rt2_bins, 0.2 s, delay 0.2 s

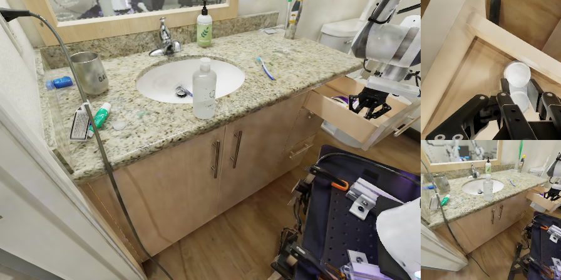R 85 -477 -113, 0 22 -97, 100 0 0, 28. Camera 303 325 366, 32 -63 -71, -88 -48 3

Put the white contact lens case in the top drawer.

0 128 128 128 128 128 128 255
